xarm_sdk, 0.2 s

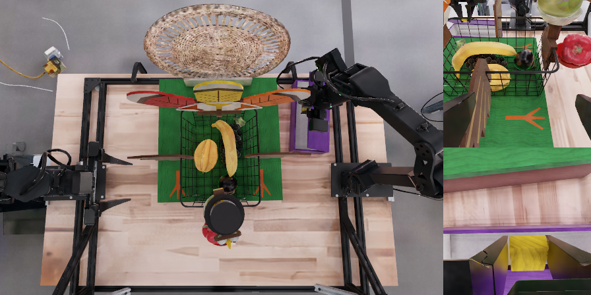R 230 -274 135, 2 29 -96, 100 -8 0, 26. L -2 221 307, 0 -88 -47, -100 0 -1, 78. Camera -2 -3 920, 13 -1 -99, 0 -100 1
right.set_servo_cartesian([230.4, -274.2, 135.5, -180.0, -16.6, 85.6])
right.set_gripper_position(276)
left.set_servo_cartesian([-1.9, 221.2, 307.0, -178.7, -61.8, -91.2])
left.set_gripper_position(830)

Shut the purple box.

right.set_servo_cartesian([231.0, -266.8, 120.7, -179.9, -15.3, 85.5])
right.set_gripper_position(239)
left.set_servo_cartesian([-1.7, 221.2, 307.1, -178.5, -61.8, -91.3])
left.set_gripper_position(831)
